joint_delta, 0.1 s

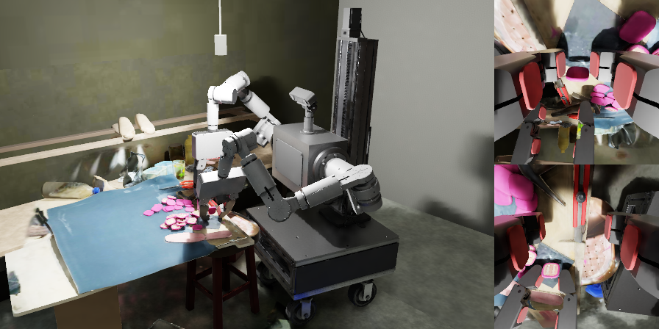R joints 42 94 143 61 144 -82 -50, 458 -166 64, 3 1 -100, -99 -13 -4, 106. L joints -156 -105 126 -82 -59 108 -162, 499 -29 30, -3 -55 -84, 100 -5 0, 47. Torso joints 44. Base. Camera 1003 1545 855, -36 -87 -34, -92 39 0

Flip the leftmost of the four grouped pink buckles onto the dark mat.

L503501501498501499500499 B500500500
